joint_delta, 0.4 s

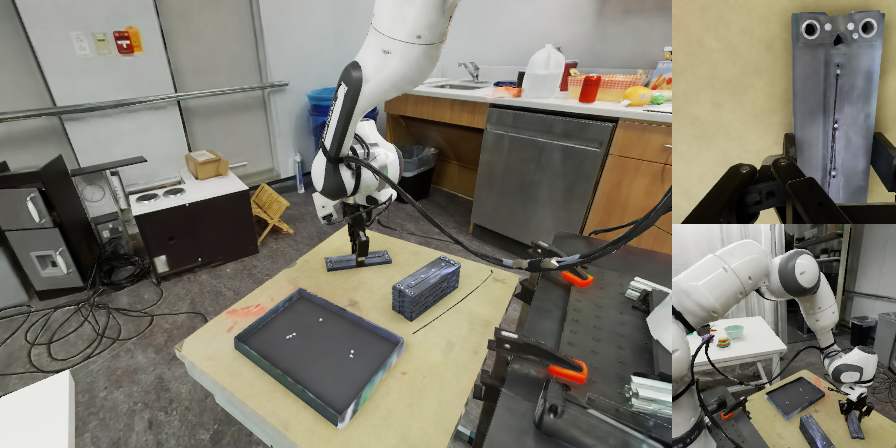R joints 2 59 -13 -101 31 156 102, 594 -138 -100, 0 0 -100, 71 -70 0, 53. Camera 180 489 398, 54 -70 -47, -81 -59 -4

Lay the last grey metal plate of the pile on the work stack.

R510446486463487478482460
